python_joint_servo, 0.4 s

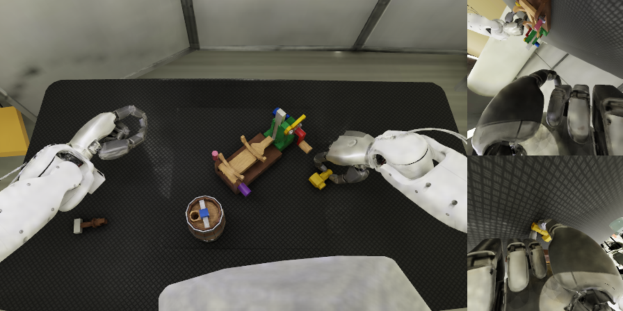R joints 75 -47 -7 72 -118 5 22, 490 -188 11, -7 11 -99, -83 -56 0, 13, tips -37 -86 195, -35 -104 195, -18 -77 99, 1 -78 93, 19 -85 82. L joints 67 -62 -2 77 -54 -15 19, 546 252 149, 29 -82 -50, 95 32 2, 0, tips -38 94 187, -39 99 189, -21 74 101, -1 77 95, 18 83 84. Camera 176 52 786, 42 0 -91, 1 -100 0
right.servo_j([1.311, -0.826, -0.130, 1.257, -2.058, 0.093, 0.380])
right.gripper.move(0.013)
right.move_thumb(-0.037, -0.086, 0.195)
right.move_index(-0.035, -0.104, 0.195)
right.move_middle(-0.018, -0.077, 0.099)
right.move_ring(0.001, -0.078, 0.093)
right.move_little(0.019, -0.085, 0.082)
left.servo_j([1.168, -1.076, -0.030, 1.348, -0.941, -0.261, 0.337])
left.gripper.move(0.000)
left.move_thumb(-0.038, 0.094, 0.187)
left.move_index(-0.039, 0.099, 0.189)
left.move_middle(-0.021, 0.074, 0.101)
left.move_ring(-0.001, 0.077, 0.095)
left.move_little(0.018, 0.083, 0.084)

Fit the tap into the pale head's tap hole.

right.servo_j([1.363, -0.876, -0.116, 1.343, -2.045, 0.161, 0.379])
right.gripper.move(0.000)
left.move_thumb(-0.038, 0.094, 0.188)
left.move_index(-0.039, 0.099, 0.188)
